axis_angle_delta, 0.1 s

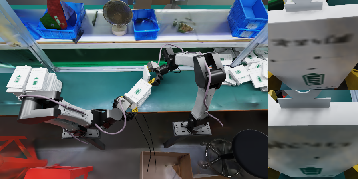R 301 -68 77, -18 87 -46, 98 20 -1, 77. L 127 41 72, 67 -63 -38, -70 -71 -5, 78. Camera -194 40 843, 47 -3 -88, -3 -100 2

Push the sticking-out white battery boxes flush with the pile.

right position: -0.3 -0.2 -1.5; rotation: -0.49 0.87 0.02 1.3; gripper: 6.0
left position: 0.5 0.1 -0.6; rotation: 0.56 -0.02 0.83 1.0; gripper: 6.0
